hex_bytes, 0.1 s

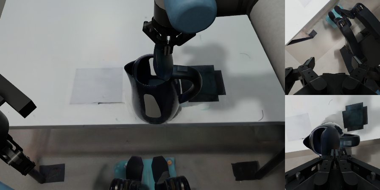R 63 576 490, 1 100 0, 99 -1 -13, 2. L -250 548 205, 2 100 5, 78 1 -63, 85. Camera 874, 0 85 52, 100 0 0

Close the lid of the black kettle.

80D7C28258077FF801FFF800800800800800800002
